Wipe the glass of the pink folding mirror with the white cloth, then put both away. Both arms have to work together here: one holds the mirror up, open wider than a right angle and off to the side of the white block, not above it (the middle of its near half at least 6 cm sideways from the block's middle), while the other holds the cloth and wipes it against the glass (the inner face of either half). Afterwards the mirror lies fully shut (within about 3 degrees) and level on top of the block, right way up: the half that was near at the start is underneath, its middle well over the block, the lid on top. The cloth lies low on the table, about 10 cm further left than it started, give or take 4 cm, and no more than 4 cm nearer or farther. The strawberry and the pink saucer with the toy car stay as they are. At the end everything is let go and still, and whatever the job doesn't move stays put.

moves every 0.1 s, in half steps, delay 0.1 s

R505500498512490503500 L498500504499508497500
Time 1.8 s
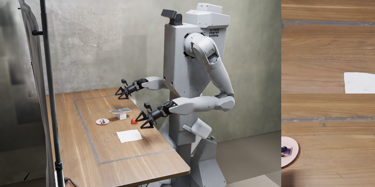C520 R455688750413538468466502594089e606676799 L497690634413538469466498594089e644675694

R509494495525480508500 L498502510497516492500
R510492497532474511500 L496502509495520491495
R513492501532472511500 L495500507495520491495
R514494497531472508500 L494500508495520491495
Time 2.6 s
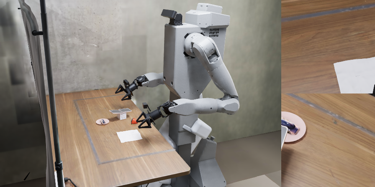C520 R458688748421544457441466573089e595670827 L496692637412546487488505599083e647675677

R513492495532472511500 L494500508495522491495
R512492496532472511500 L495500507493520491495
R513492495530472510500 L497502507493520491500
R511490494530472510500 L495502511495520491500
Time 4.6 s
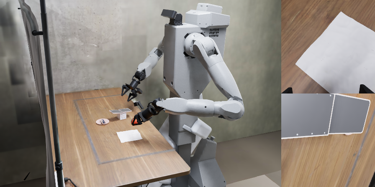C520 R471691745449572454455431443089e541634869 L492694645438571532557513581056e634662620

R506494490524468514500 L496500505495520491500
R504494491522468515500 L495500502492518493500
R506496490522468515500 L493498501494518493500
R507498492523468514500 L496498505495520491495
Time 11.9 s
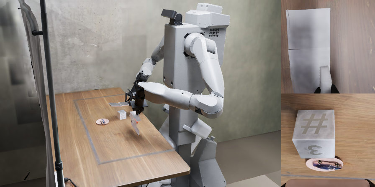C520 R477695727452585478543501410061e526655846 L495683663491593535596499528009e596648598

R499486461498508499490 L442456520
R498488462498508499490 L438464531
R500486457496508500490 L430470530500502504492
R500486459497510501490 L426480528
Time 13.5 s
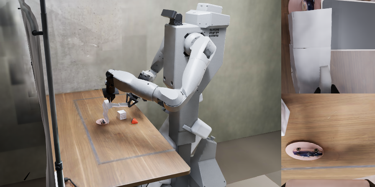C520 R478689707450586486526500403061e525672817 L449672684489593536596501527009e548646614

R494496500 L527534565500504500492
R496496498 L540544551
L539536536
L513518538501500498492
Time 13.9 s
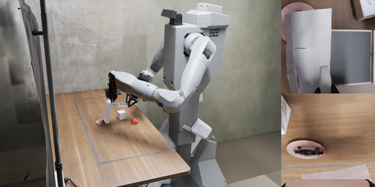C520 R477689707449585487526500403061e524671817 L453678695490593536597501525009e548650619

L485508541502500496492
L478500549502498494492
L487494564502500494492
L509498542502502494492
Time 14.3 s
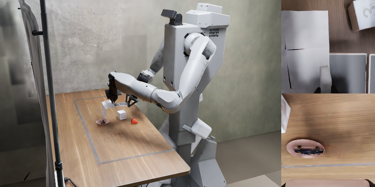C520 R477689707449585486525500403061e523671817 L453680703493592537596497527009e546652623

Re488494504 L525504519502502494492
Re488492504 L526506478500500494492
L526508448501498492492
L508504438501498492492
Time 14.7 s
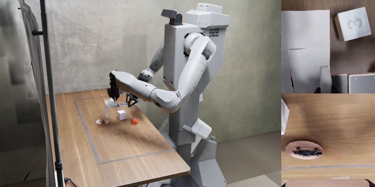C520 R478689707450585486526500403061e522670818 L457680705497592539597493525009e545652624

L496502442500500494492
L480504475500500494492
L468500504500500494492e464476505
L469496539503502493492e452478522
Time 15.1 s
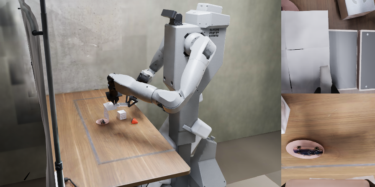C520 R477689707450585486526500403061e522670818 L455682695503592539595486527009e546649621

L472492558502502494492
Re488492504 L488490556502500496492
Re485492505 L507496551502502494492
L525502517503502493492
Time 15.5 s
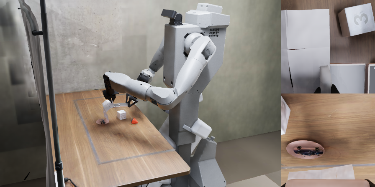C520 R478689707449585487525500403061e522670818 L452681704505591540595483526009e540647624

L529504486503500493492e512488470
L525506454501498492492e519478454
R504502500 L512506429499498493492
L487500441500498496492
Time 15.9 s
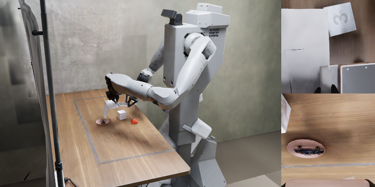C520 R477689707449585487525500403061e521669818 L458682701512590542594476525009e541645620

L476500464500500494492
Re488492504 L461488473500500500492e473466491
Re486492503 L457472484500502506492e470460490
R496498500 L461466484498500510492
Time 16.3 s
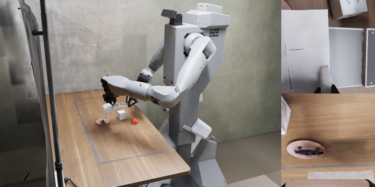C520 R478689707450585487526500403061e520669819 L453682694513589543593474525009e540641617

L472462484496500509492
L484470487497500507492
L490476492
L493482491498500506492e495472481
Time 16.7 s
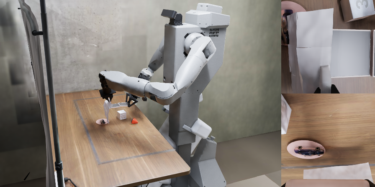C520 R477689707449585487525500403061e519668819 L448675692508590542594479525009e537636615

L494484493e495470481
Re486492503 L494476489
Re485490505 L489476489498500506492
L493482495
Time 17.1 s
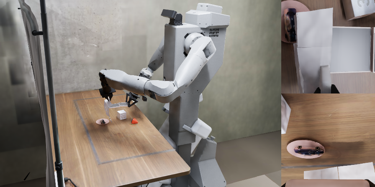C520 R478689707450585487526500403061e518668819 L447672690506591541595482526009e537633613

L495486496498500504492
L497490497
L499494497e499486491
L499498497e499486493
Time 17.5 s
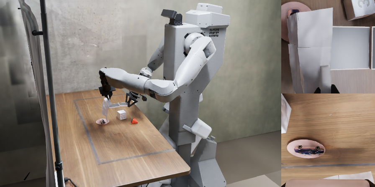C520 R477689707449585487525500403061e517667819 L447670690505591541595483525009e536632612

L497496497
L496498498
hold
hold
